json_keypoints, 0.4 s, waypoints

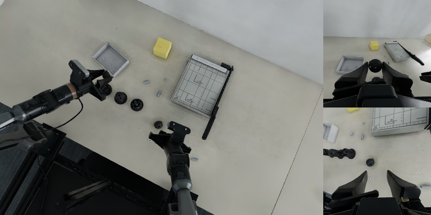R 219 -139 86, 36 30 -88, 9 -95 -29, 49. L 306 156 197, 78 -37 -51, -33 -93 18, 35. Camera 130 -156 1101, 17 8 -98, 43 -90 0
{"right": {"points": [176.3, -175.2, 192.4, 216.3, -105.8, 96.5, 222.2, -171.8, 76.3]}, "left": {"points": [212.4, 201.0, 257.6, 296.7, 131.1, 201.5, 314.6, 181.9, 191.7]}}

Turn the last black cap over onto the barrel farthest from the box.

{"right": {"points": [164.4, -167.8, 159.8, 205.7, -92.2, 69.2, 241.6, -152.2, 62.7]}, "left": {"points": [212.5, 210.4, 223.0, 271.2, 170.6, 123.9, 278.6, 212.4, 120.6]}}
